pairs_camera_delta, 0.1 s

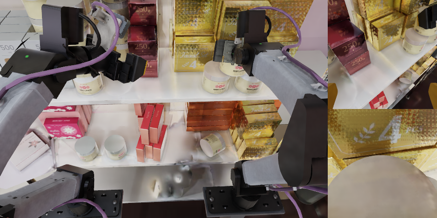R 227 -174 736, 14 -26 95, 99 13 -11, 90. L -91 -132 589, 56 -25 79, 79 45 -41, 92. Camera 567, 0 -67 -75

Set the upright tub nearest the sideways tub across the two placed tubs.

R: position x=+9 y=+0 z=-2 rotation rx=+2.0 ry=+1.9 rz=+1.6 grip=-17 | L: position x=+0 y=+0 z=+0 rotation rx=+0.0 ry=-0.1 rz=+0.0 grip=+1
